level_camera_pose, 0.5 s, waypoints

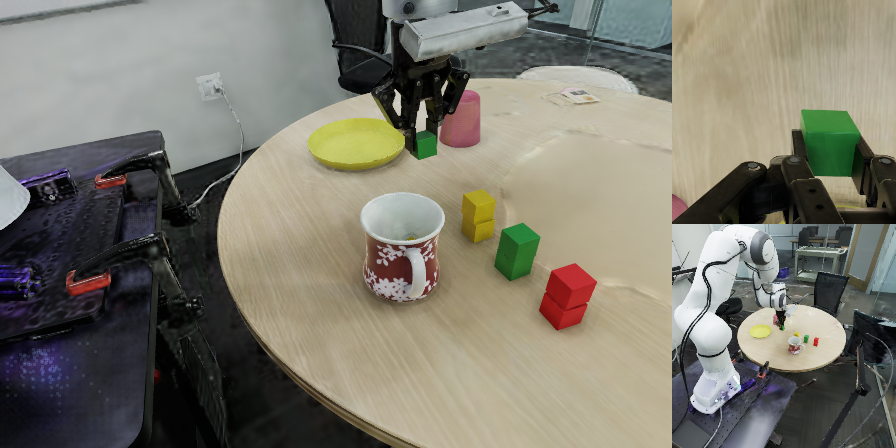R 99 283 553, 3 100 -1, -94 3 -34, 30. Camera 375, -5 61 79, 100 9 0
R525571388503600499406503466030

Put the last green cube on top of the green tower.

R539567355500600500406500467000
